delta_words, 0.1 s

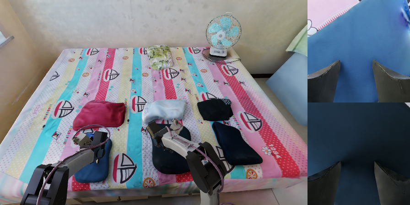R 91 829 436, 45 74 50, 74 1 -67, 58. L -366 847 386, -64 65 41, 51 -4 86, 57. Camera 894, 0 73 68, 100 1 0

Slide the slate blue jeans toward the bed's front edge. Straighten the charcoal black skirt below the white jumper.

R right 7 down 30 near 7 tipnear 1 cw 1 tipright 1 close 1 L left 1 down 31 near 10 tipnear 3 close 1
